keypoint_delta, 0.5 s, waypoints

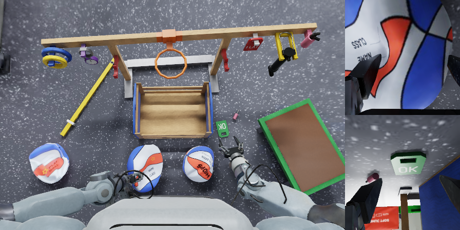R 266 1164 161, -14 64 75, -98 0 -18, 74. L -179 1120 -12, 27 94 19, -96 29 -7, 77. Camera 1213, -1 97 24, 100 1 0

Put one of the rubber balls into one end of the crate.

R500500500505500501496500499 L504467502524494503478506500
